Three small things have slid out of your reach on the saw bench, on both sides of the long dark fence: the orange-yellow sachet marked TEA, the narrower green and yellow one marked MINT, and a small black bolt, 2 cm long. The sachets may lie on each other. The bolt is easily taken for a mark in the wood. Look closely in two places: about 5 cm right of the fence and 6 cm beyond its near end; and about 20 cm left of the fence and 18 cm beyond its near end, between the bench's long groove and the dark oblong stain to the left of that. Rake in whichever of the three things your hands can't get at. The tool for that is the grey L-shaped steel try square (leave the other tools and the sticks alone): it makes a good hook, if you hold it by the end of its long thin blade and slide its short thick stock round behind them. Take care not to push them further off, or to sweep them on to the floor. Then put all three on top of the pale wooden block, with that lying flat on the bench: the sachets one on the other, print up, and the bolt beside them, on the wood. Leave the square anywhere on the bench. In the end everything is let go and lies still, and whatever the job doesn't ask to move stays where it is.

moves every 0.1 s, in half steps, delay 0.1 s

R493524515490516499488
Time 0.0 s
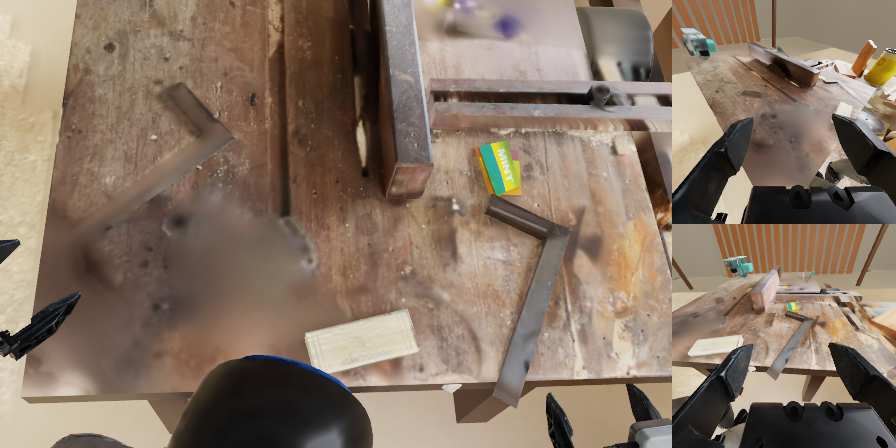C564 R577681297485526595599504514083e553688231 L444665319563526573577491437082e424682263

R485548533478530496488
R474574550466546495493
R471586558458556496500
R469584552458554500500
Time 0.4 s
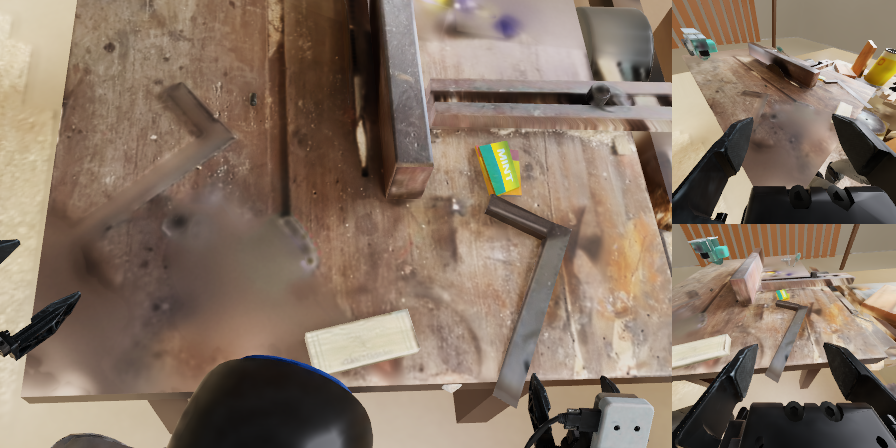C564 R574690304504538592600505494071e549692235 L444665319563526573577491437082e424682263

R472578542462548501500
R480564526470536501500
R484548519478526502500
R493526509486512501500
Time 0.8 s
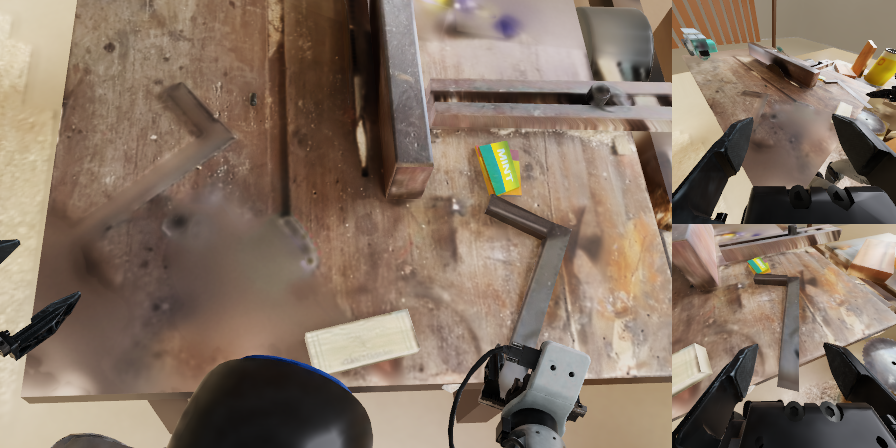C564 R570702312527556578594502467071e544696248 L444665319563526573577491437082e424682263

R496512506492504499500
hold
R496498504
R496498504
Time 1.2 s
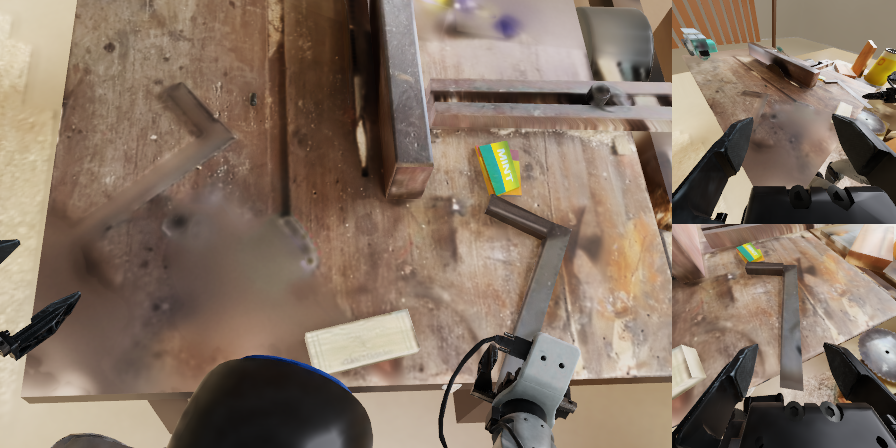C564 R569704312529560574593501463071e542696251 L444665319563526573577491437082e424682263

R498496504
R498496504
hold
hold
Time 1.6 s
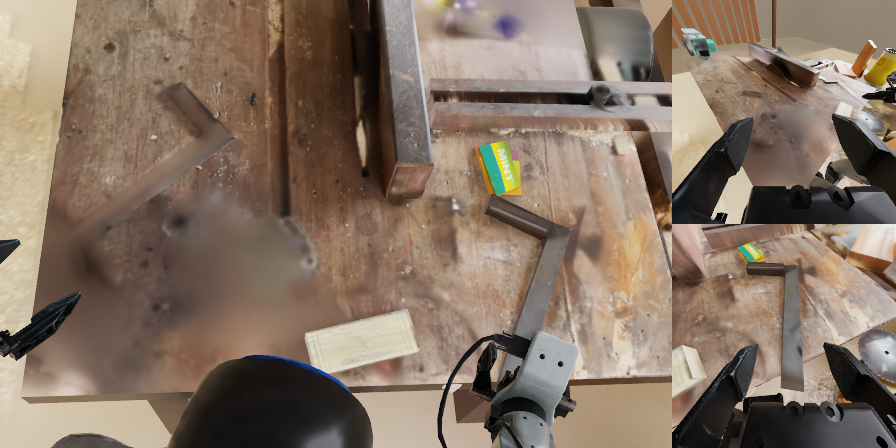C564 R569704313529560574593500463071e542696251 L444665319563526573577491437082e424682263

hold
R502514500500502500489
R504530500500504500489
R506542501500504500494
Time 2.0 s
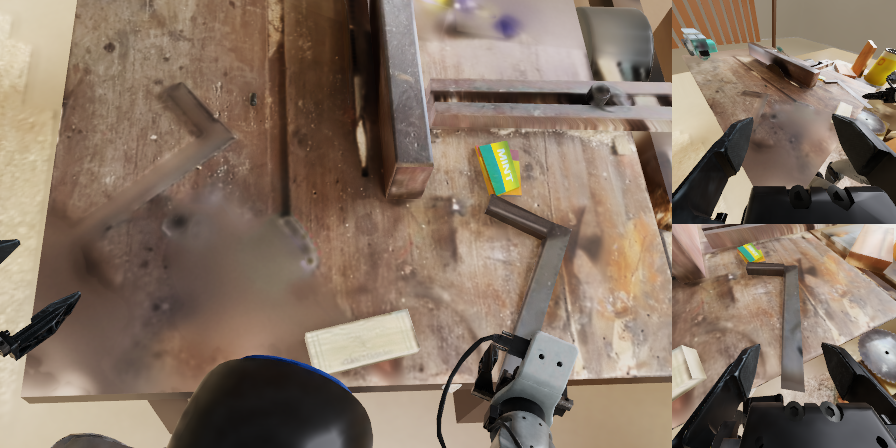C564 R569705313530560574593500462064e542696250 L444665319563526573577491437082e424682263

R506542503502504500500
R504538504
R504534504502504500500
R502520502
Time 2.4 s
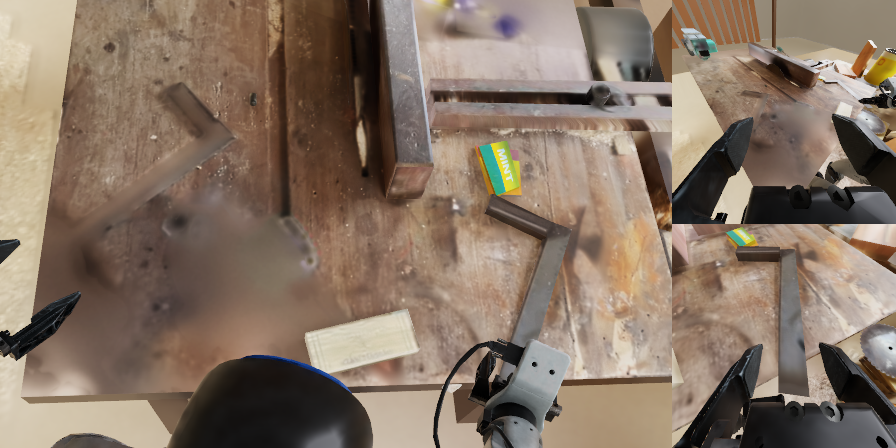C564 R570713313531560574592501460061e537697246 L444665319563526573577491437082e424682263

R502510500
R500504498
R498504498
R498504498
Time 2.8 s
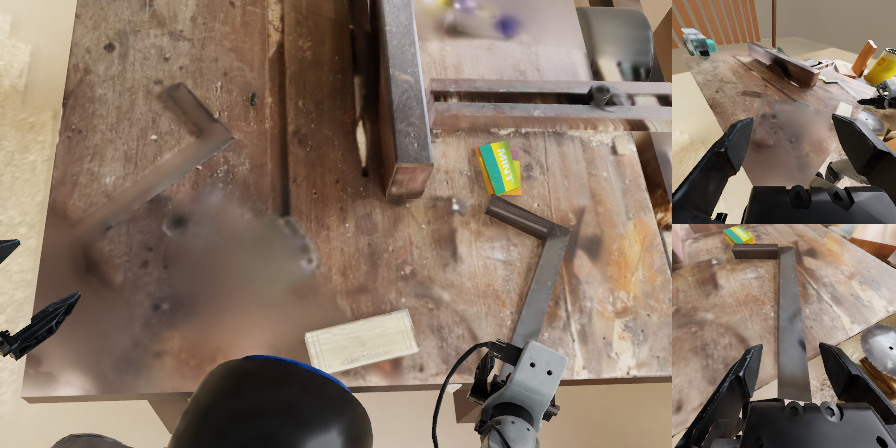C564 R570714313532559574591501459061e536697246 L444665319563526573577491437082e424682263

R498504498
R498504498
R498504498
R498504498
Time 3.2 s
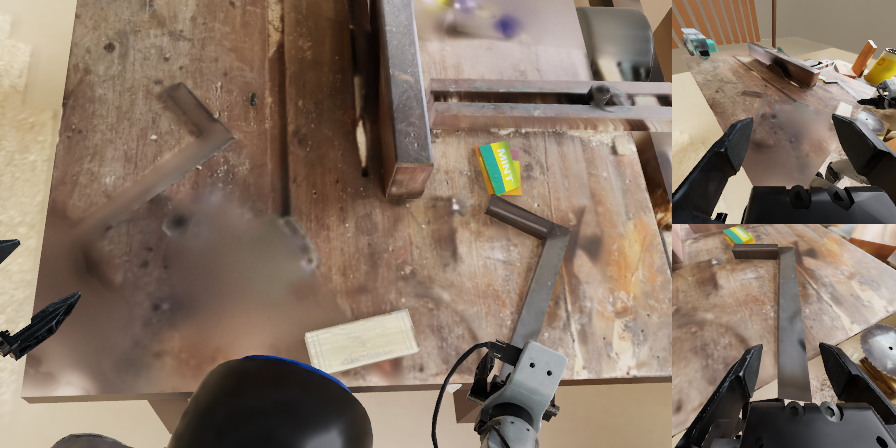C564 R570714313533559574591501459061e536697246 L444665319563526573577491437082e424682263

hold
hold
hold
R500502498498500500460
R500502498498500500460
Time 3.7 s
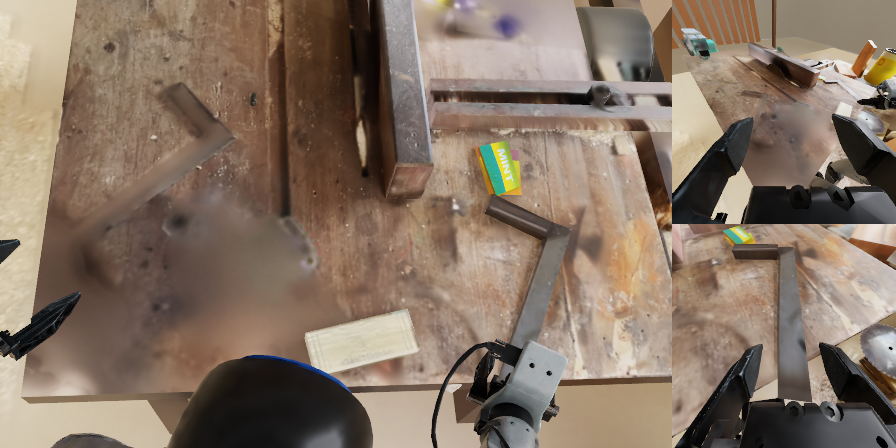C564 R571714313533559574591501459054e536697246 L444665319563526573577491437082e424682263

R498502500500498500460
R498502500500498502469
R498502502500498502469
R498502500500500502469
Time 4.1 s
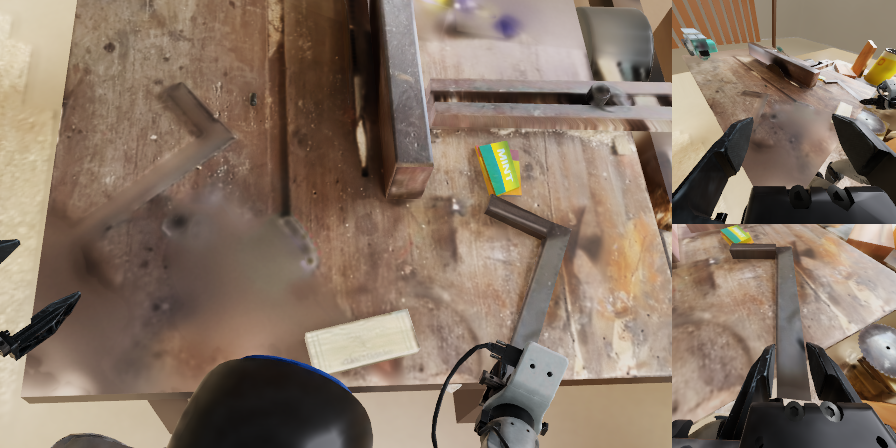C564 R571714313534559574591500459032e536697245 L444665319563526573577491437082e424682263

hold
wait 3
R511494491496502502490
R522486482492504503490
R540476473488508505490
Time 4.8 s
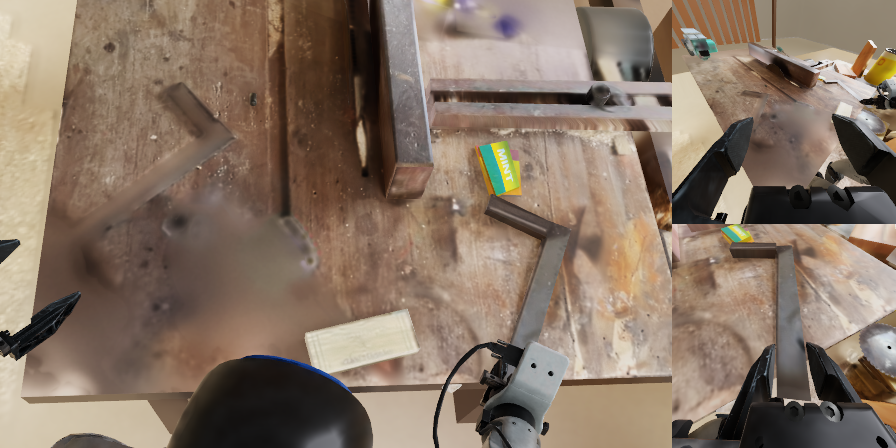C564 R571714313532561573591501459032e537697246 L444665319563526573577491437082e424682263

R559468471488512503490
R565472490494510499490
R564480505500506498490
R565486538504498496490
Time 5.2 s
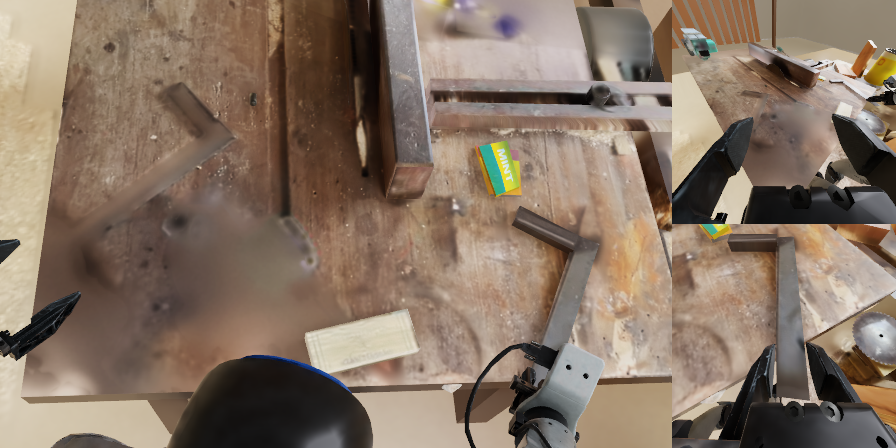C564 R578712309531568566590501456032e546695250 L444665319563526573577491437082e424682263

R571486560504492494490
R573484585506484495490
R574484597506480495490
R567486604506476495490
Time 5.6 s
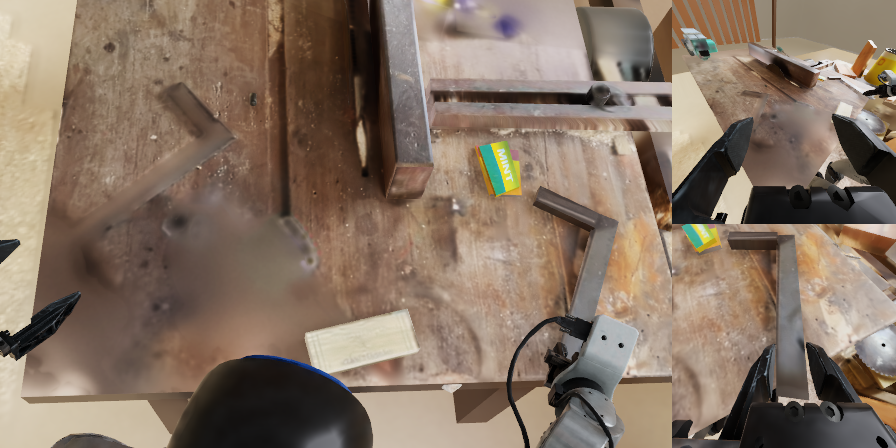C564 R589711319527569567592502461032e555689257 L444665319563526573577491437082e424682263

R563488604506474497490
R548488594504472496490
R537488583502474496490
R517490560501480494490
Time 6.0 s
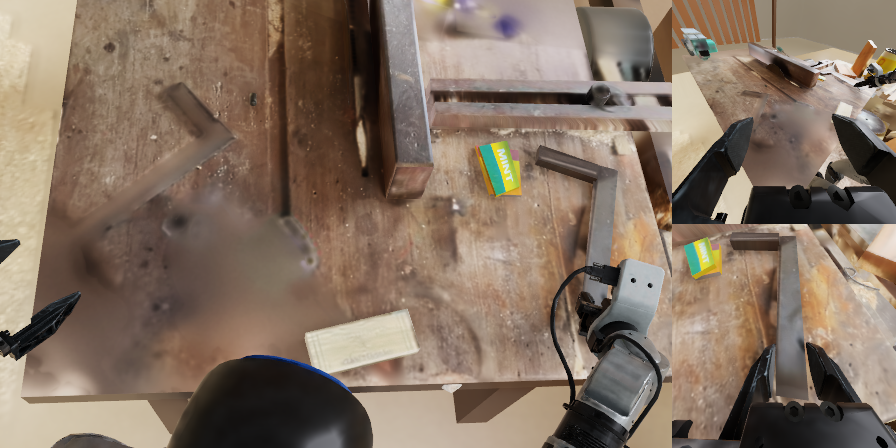C564 R598711336515569571597503476032e564677270 L444665319563526573577491437082e424682263

R507490539501488494490
R494488526501494494490
R484480523503496494490
R482480523509498493490
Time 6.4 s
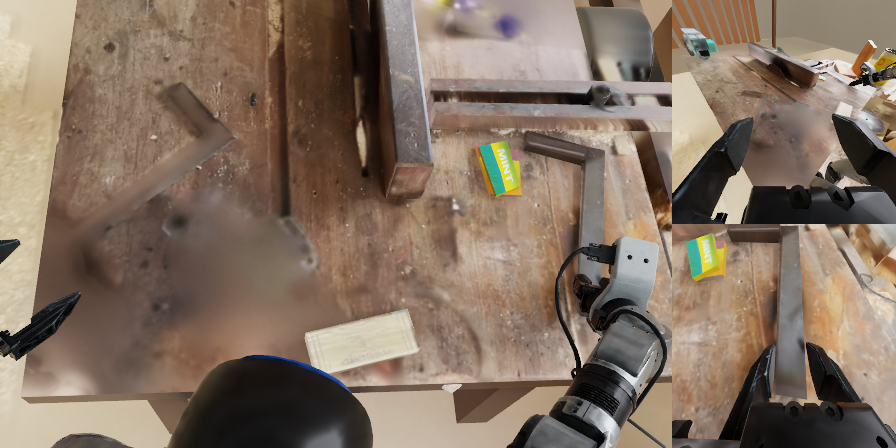C564 R597713341510571570598503483032e564670277 L444665319563526573577491437082e424682263

R484482523513498491490
R484482521515498493490
R477484516512498495490
R477484514510494497490
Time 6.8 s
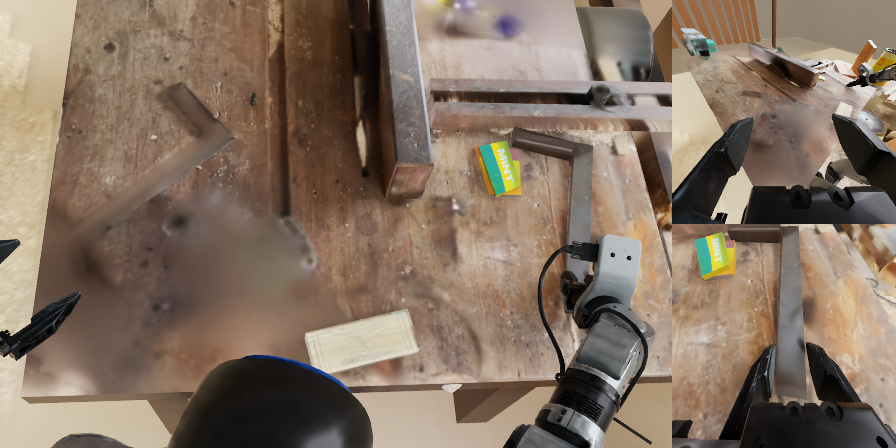C564 R594714343511569572599501484032e562674276 L444665319563526573577491437082e424682263

R481484516508490497490
R485486517506486499490
R480486518506484499490
R482486519506484499490
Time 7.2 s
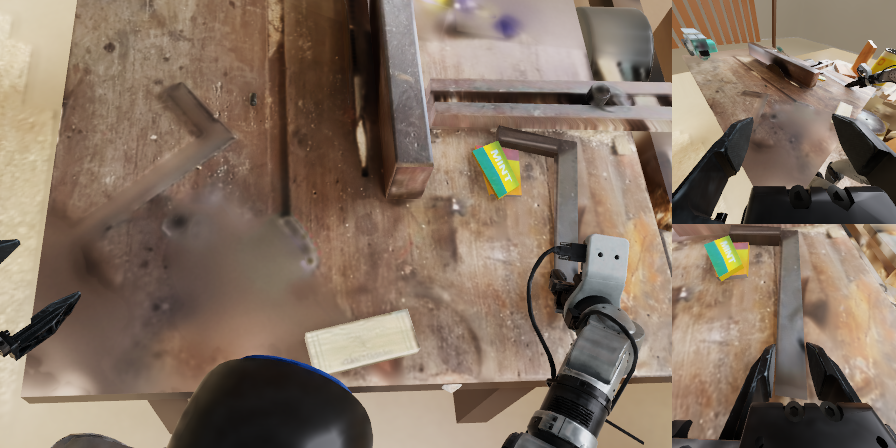C564 R590714344508568573599501489032e562676275 L444665319563526573577491437082e424682263

R482486519506484499490
R480486518506482499490
R482486519504484498490
R485486513504484498490
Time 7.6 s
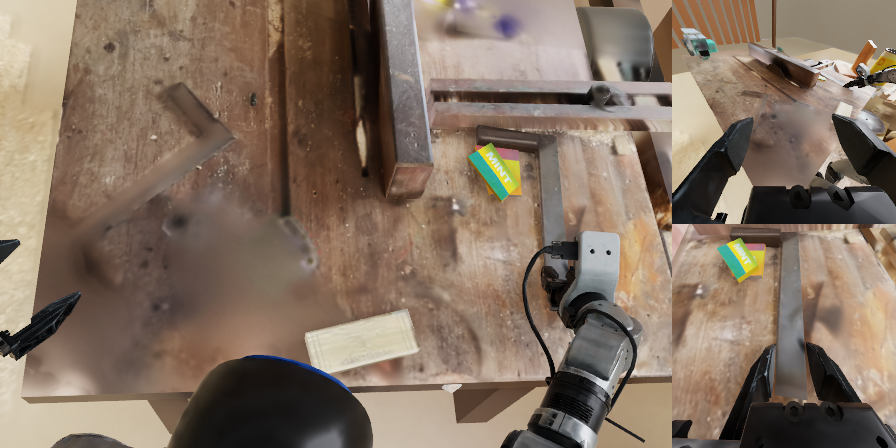C564 R587714345501567574600501498032e562676275 L444665319563526573577491437082e424682263

R487486509504486498490
R493486485504492498490
R501486466504496496490
R505484446
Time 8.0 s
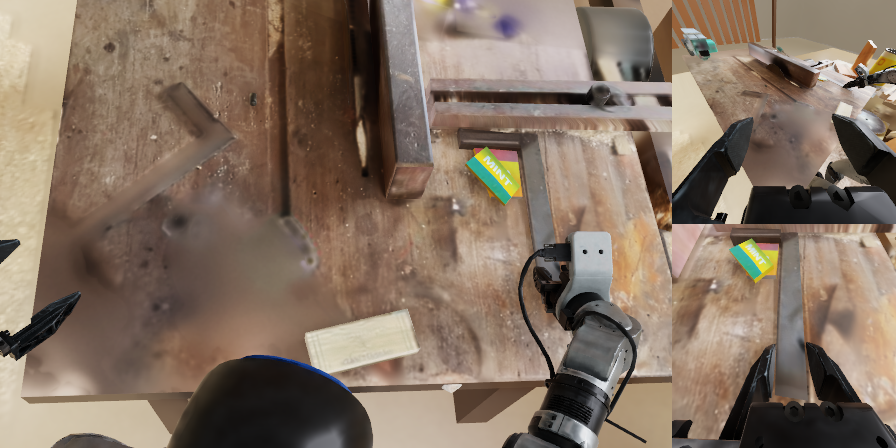C564 R584714344495567575600501505032e562676273 L444665319563526573577491437082e424682263

R510484435
R512484429
R512484429
R514486429
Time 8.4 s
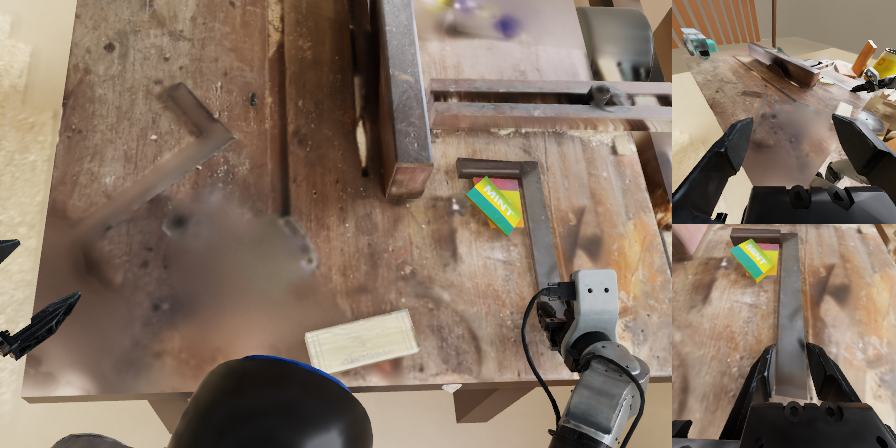C564 R584714332495566575600501506032e563682261 L444665319563526573577491437082e424682263

R514486429
R516486427
R516486427
R516486431
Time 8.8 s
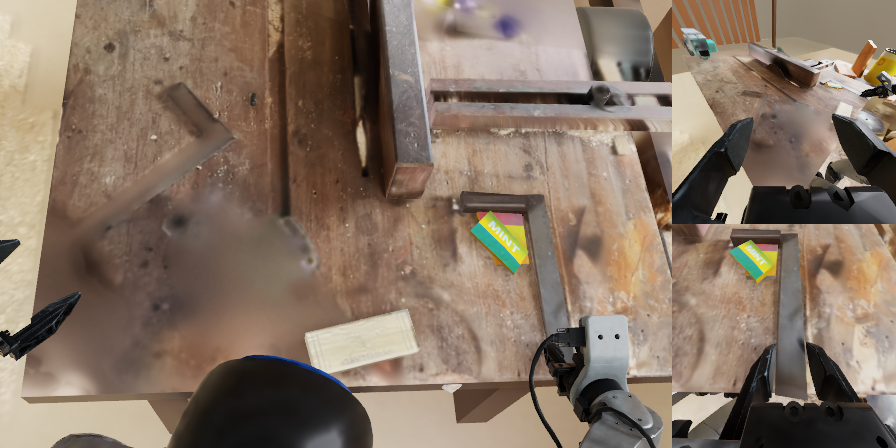C564 R585714318494566575600501506032e563685249 L444665319563526573577491437082e424682263

R515486437
R516486453
R515486467
R515488485
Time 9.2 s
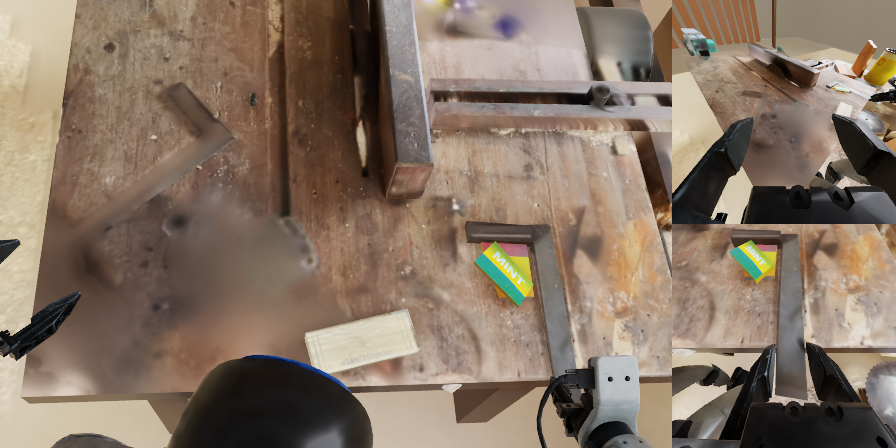C564 R586714308494566575600503506032e562685240 L444665319563526573577491437082e424682263

R514486495504502496490
R514486499504502494490
R514486499504502494490
R514486499504502494490
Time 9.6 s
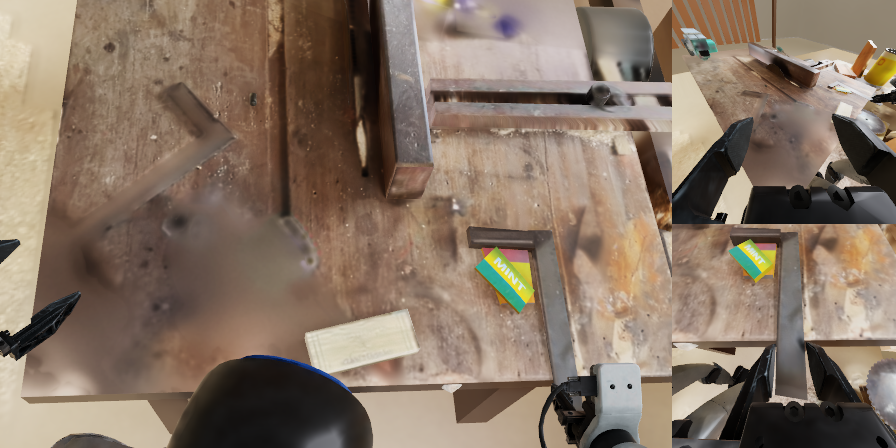C564 R586714306494566575600503506032e561685239 L444665319563526573577491437082e424682263

R514486501504502494490
R512486503504502494490
R508488503
R506490504
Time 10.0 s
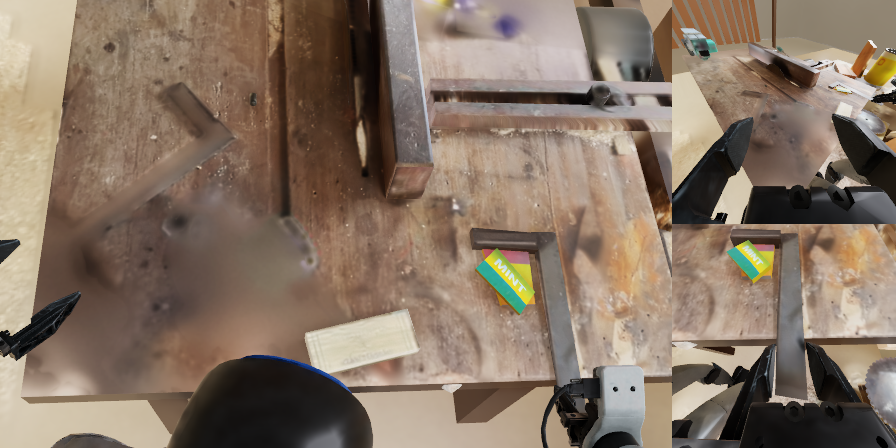C564 R587714306495566575600503505032e561685238 L444665319563526573577491437082e424682263

R504492504
R502494504
R500496504
R500496502
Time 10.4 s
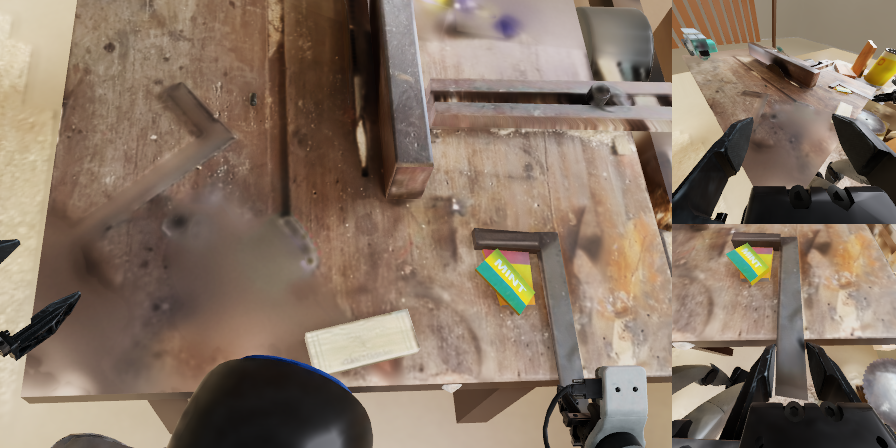C564 R587713306496566575600502505032e561685238 L444665319563526573577491437082e424682263

hold
hold
hold
hold
R501482512492502501490
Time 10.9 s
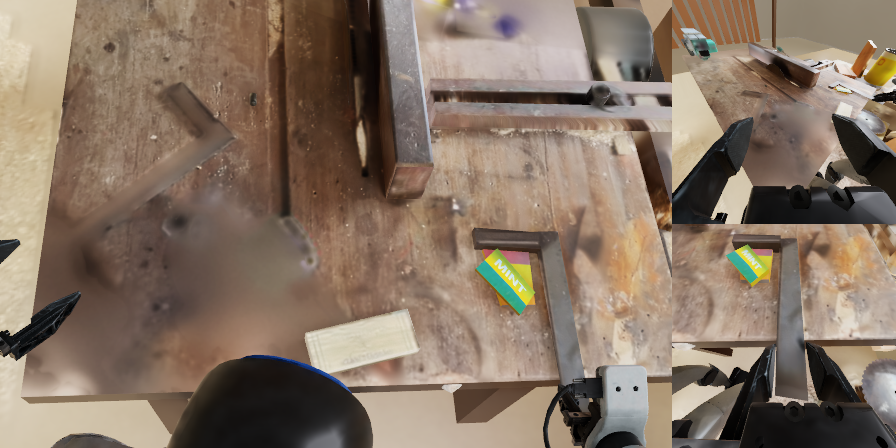C564 R587713306496565576600501505032e563684240 L444665319563526573577491437082e424682263

R504466524482504500490
R501454532474504500490
R497458532470502501490
R490472527474498504490
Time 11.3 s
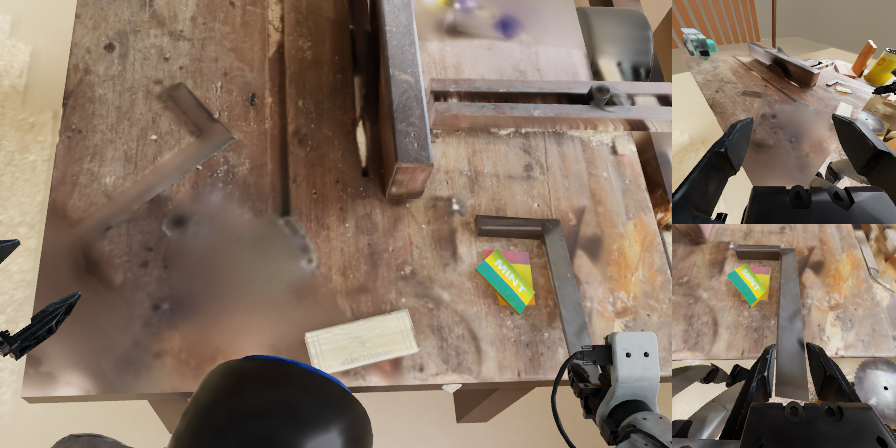C564 R588704312498571570600499504032e567680245 L444665319563526573577491437082e424682263

R482488521480494504490
R463504515486484505490
R449510514490474503490
R433512508494470503490
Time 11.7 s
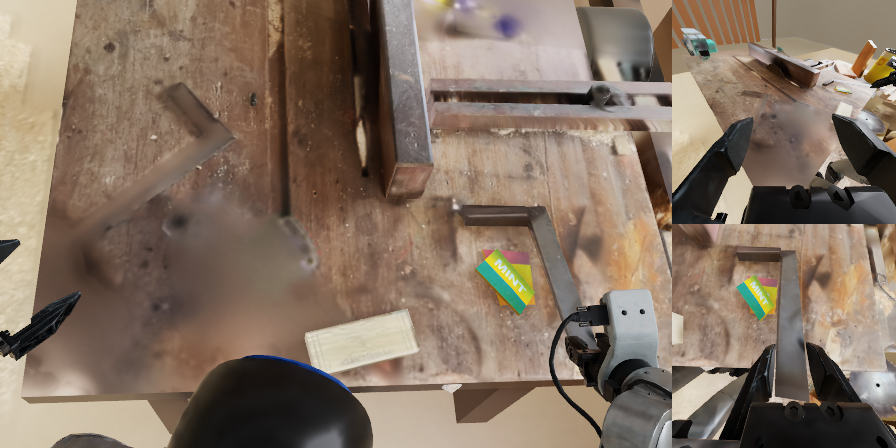C564 R585700317493577563599500511032e571674253 L444665319563526573577491437082e424682263

R425508506498468502490
R420504497500470502490
R417506487498474502490
R414512479502476502490
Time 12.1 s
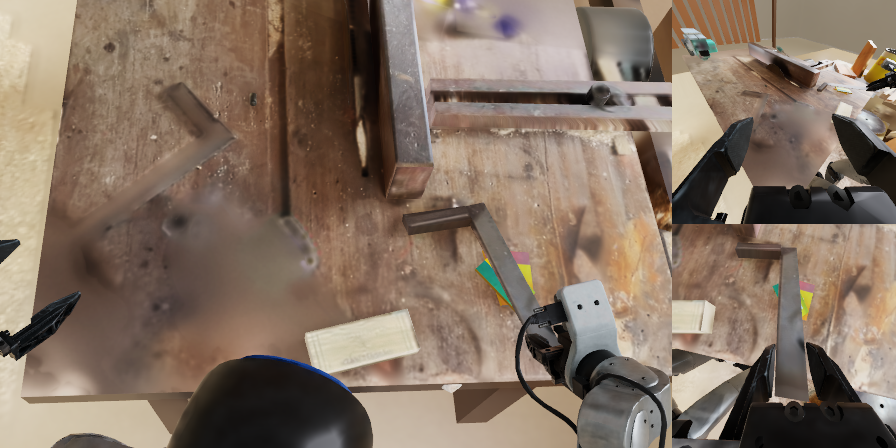C564 R572700317482578560596500529032e571675253 L444665319563526573577491437082e424682263

R410518474506478504490
R409516484506482504490
R410508498504486502490
R411506512500492500490
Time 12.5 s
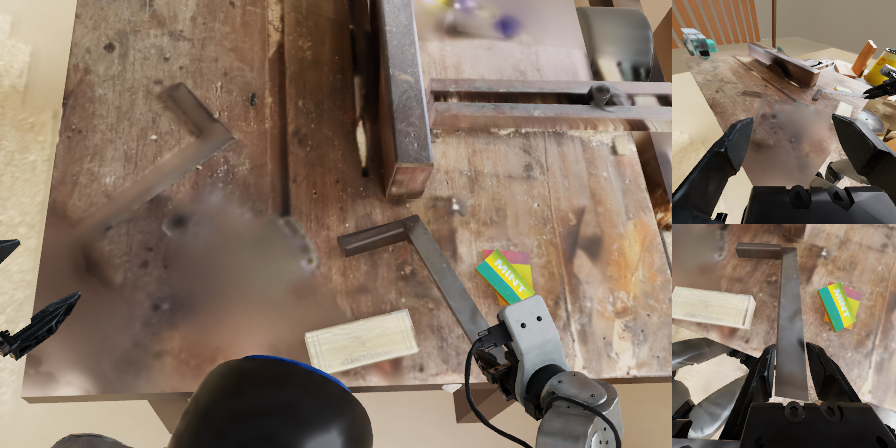C564 R556702314472575560591501541032e567680251 L444665319563526573577491437082e424682263

R414506519
R411508531498506498490
R408510538496512498490
R394514543496512502490e476494574
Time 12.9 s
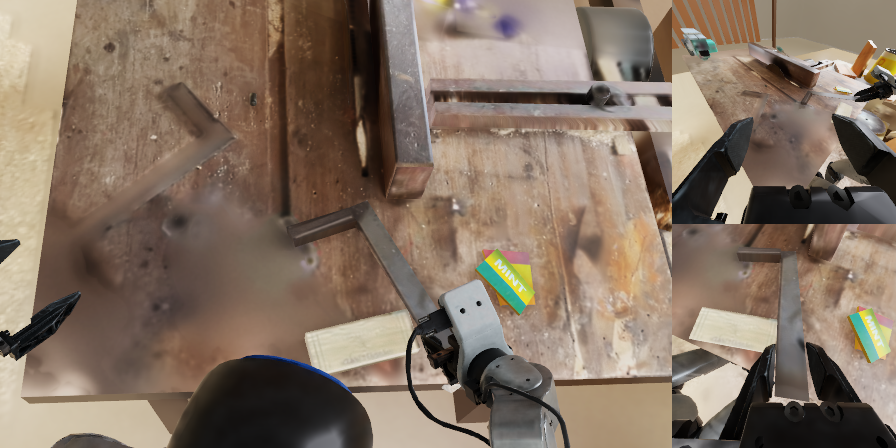C564 R541702320472573562591498542032e562684260 L444665319563526573577491437082e424682263

R380516540493510507490
R376518542495508510490
R392516547498506504490
R407518554500508498490e445494552
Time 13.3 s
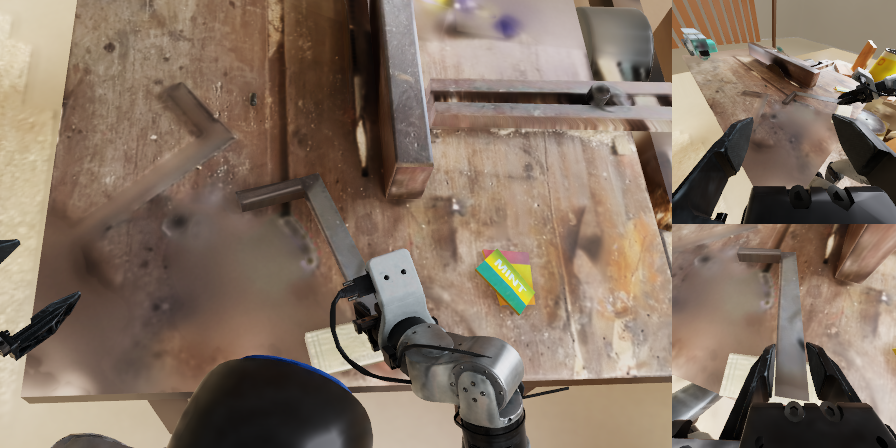C564 R521703329473572564593501537032e553685272 L444665319563526573577491437082e424682263

R407522558502506498490e454486546
R403530560508506501490
R400536562512506501490
R400530564512504501490
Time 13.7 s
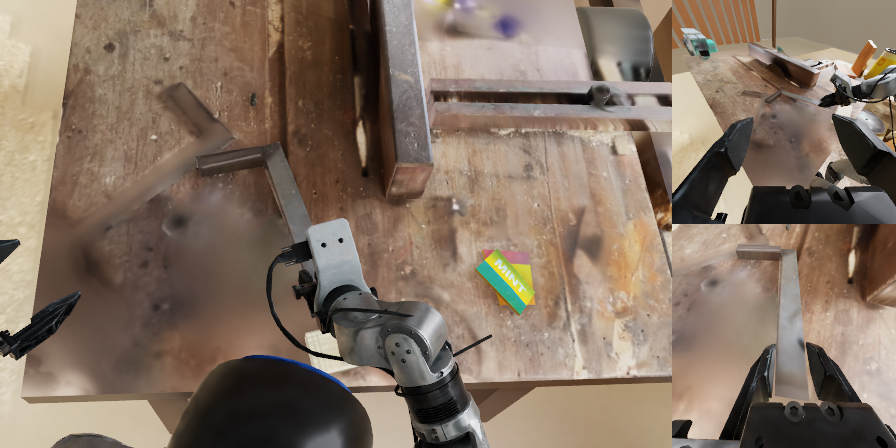C564 R505706339476570567595501532032e543684280 L444665319563526573577491437082e424682263

R402520568510504499490
R412514567508508499490
R424514564506512497490
R447520554508512497490
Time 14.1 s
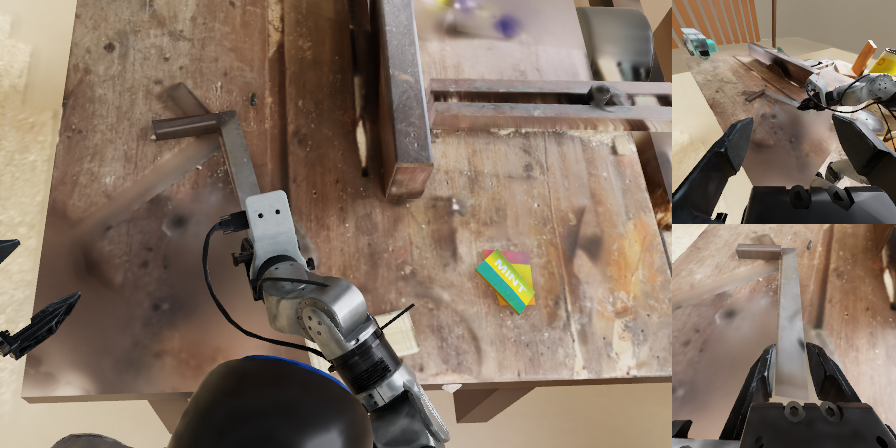C564 R488709351478566572596501528032e530679286 L444665319563526573577491437082e424682263

R462526543510510499490
R476522528510506499490
R482514521508502497490
R487506511506500497490
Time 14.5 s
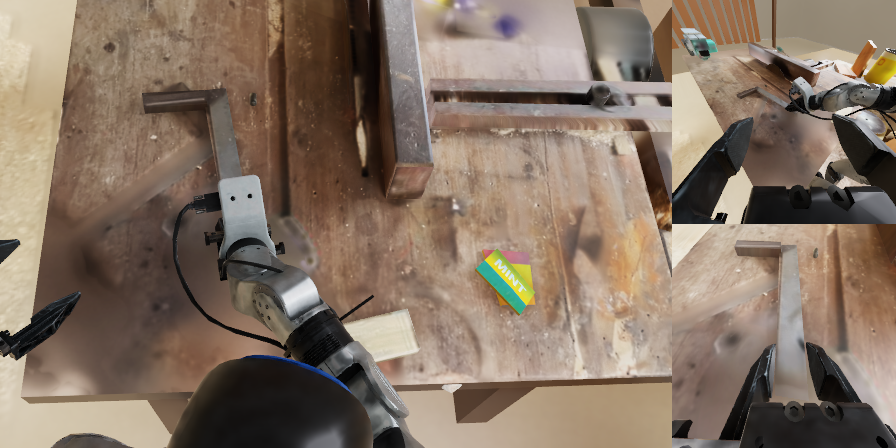C564 R482713358482563576598502522032e519674289 L444665319563526573577491437082e424682263

R490502503504498496490
R490498499504496496522
R490496499504494494522
R490496497504494494517
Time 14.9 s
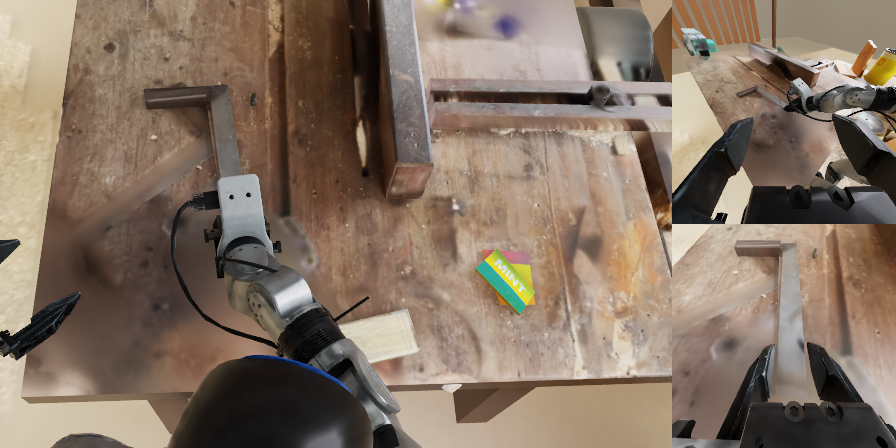C564 R481713359483562577598502520041e517672290 L444665319563526573577491437082e424682263

R490498497503494494500
R488496497
R494500497
R496500498
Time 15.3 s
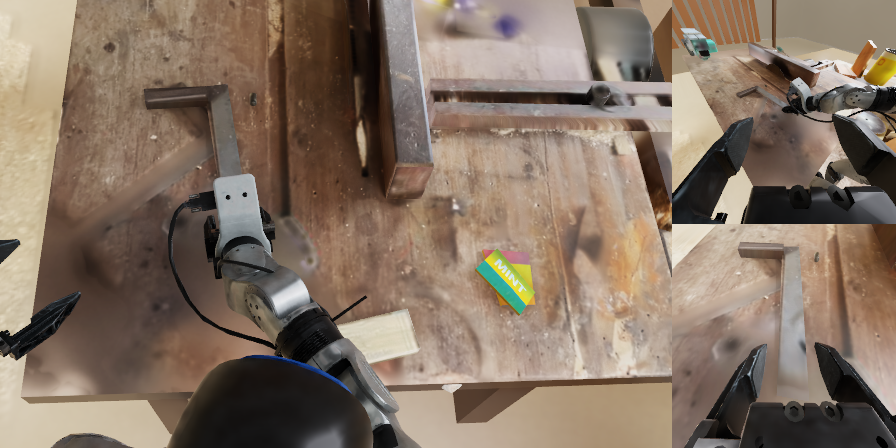C564 R481713359482561577598500522051e517672290 L444665319563526573577491437082e424682263

hold
hold
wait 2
R506470499
R512442497498498500500
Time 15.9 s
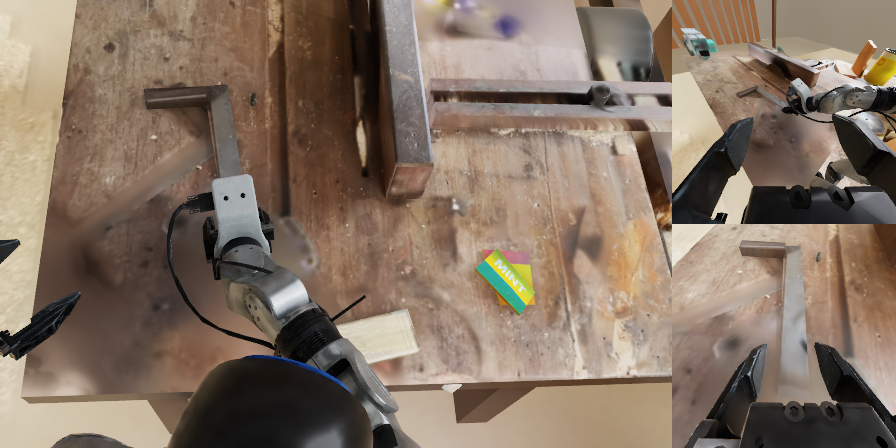C564 R480712359482561577597499523051e518672290 L444665319563526573577491437082e424682263

R549434486492492499500
R585448473484486499500
R609468465482480500519
R614486460480476500519
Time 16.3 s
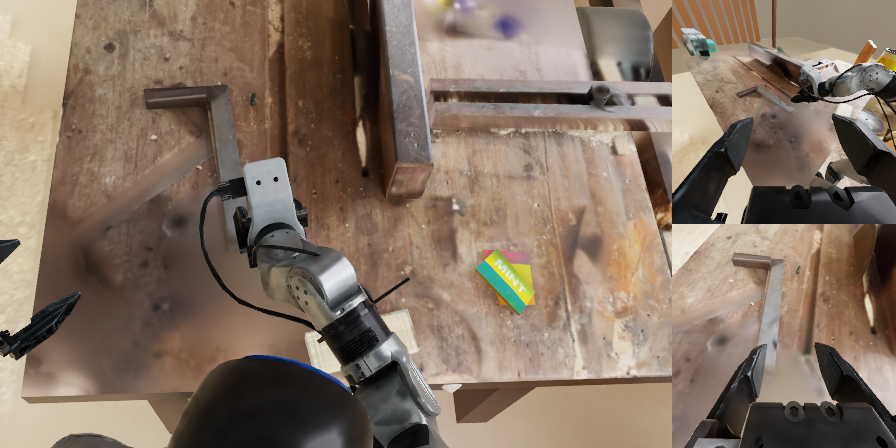C564 R493703358481565574596497527055e530673291 L444665319563526573577491437082e424682263

R620496458480476500510
R618498458480476500500
R618498458480476500500
R620500460482476498500
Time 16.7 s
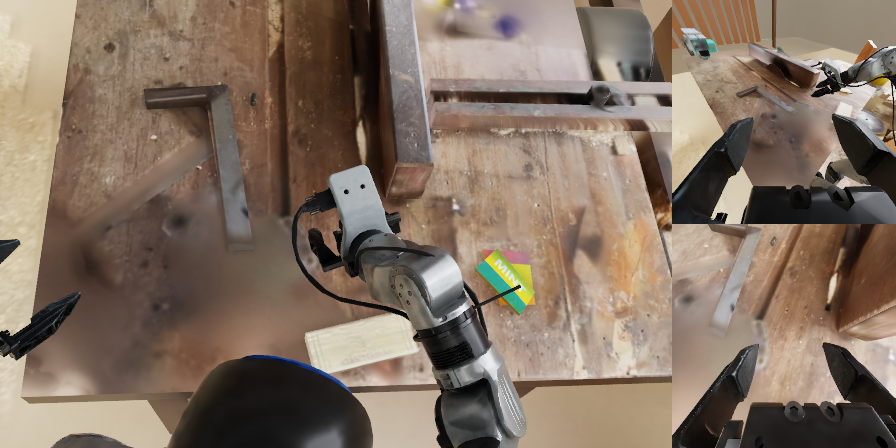C564 R517703351475573563592497539069e550671288 L444665319563526573577491437082e424682263

R621500464482478498500
R625496471486478497500
R627496475486480497500
R629496475488482495500
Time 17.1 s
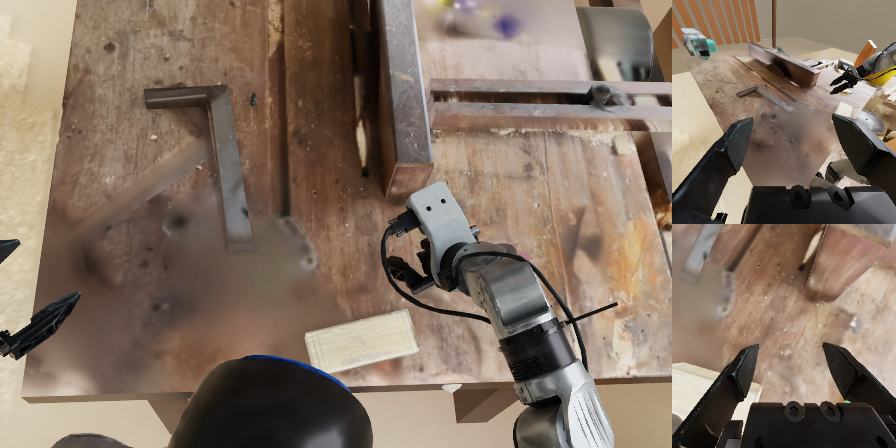C564 R540704344469581549585500552069e564662282 L444665319563526573577491437082e424682263

R616494480491486493500
R608494481493488493500
R589492488494492496500
R579492491496494496500
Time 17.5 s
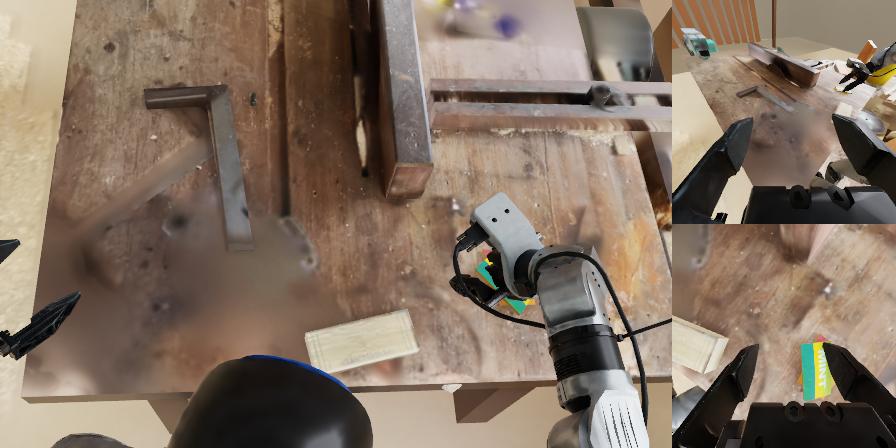C564 R558704339467586539579502562069e568656279 L444665319563526573577491437082e424682263

R559490495
R542490498
R526490502
R520488504
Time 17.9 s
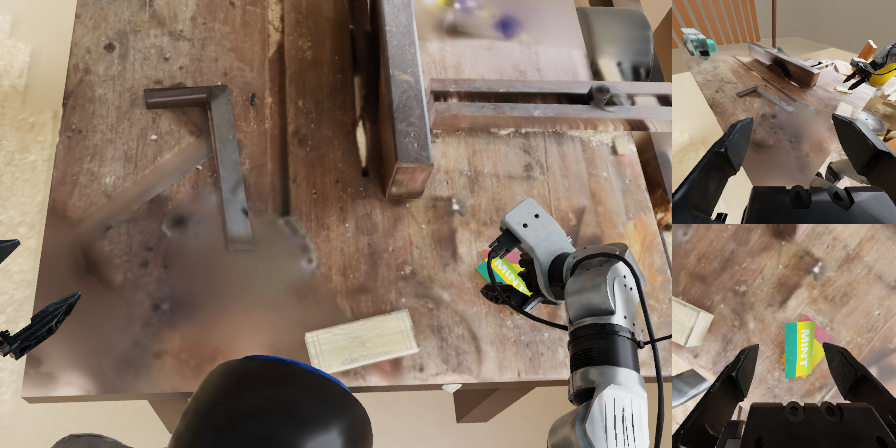C564 R566705337467588536576502564069e568655280 L444665319563526573577491437082e424682263

R514488505
R512488505
R514488505
R512488505
